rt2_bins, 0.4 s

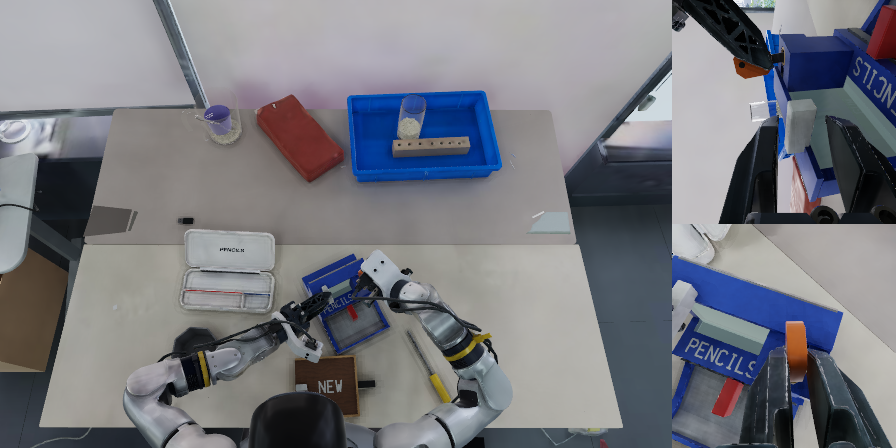R 329 -123 131, 53 52 -66, 71 -70 2, 8. L 292 -42 116, 53 -82 -22, -13 18 -98, 25. Camera 36 -45 1039, 42 -3 -91, -7 -100 0

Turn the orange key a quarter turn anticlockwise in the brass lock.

0 129 128 129 112 145 177 248 128 128 128 128 128 128 180
